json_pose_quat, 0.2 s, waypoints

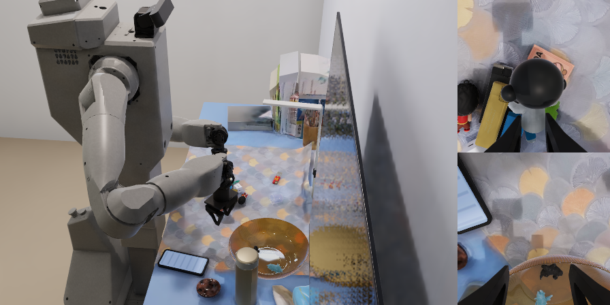R 355 -237 138, 1 0 -100, 51 86 0, 55. L 322 8 69, 4 -31 -95, -99 -14 0, 21. Camera 497 -1544 1304, -7 82 -56, 100 9 0
{"right": {"position": [0.355, -0.237, 0.138], "rotation": [0.003, 0.267, 0.964, 0.001], "gripper": 0.055}, "left": {"position": [0.322, 0.008, 0.069], "rotation": [0.105, 0.744, -0.649, 0.118], "gripper": 0.021}}

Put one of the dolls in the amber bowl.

{"right": {"position": [0.356, -0.237, 0.139], "rotation": [0.001, 0.263, 0.965, 0.000], "gripper": 0.056}, "left": {"position": [0.324, 0.008, 0.071], "rotation": [0.103, 0.746, -0.646, 0.124], "gripper": 0.000}}
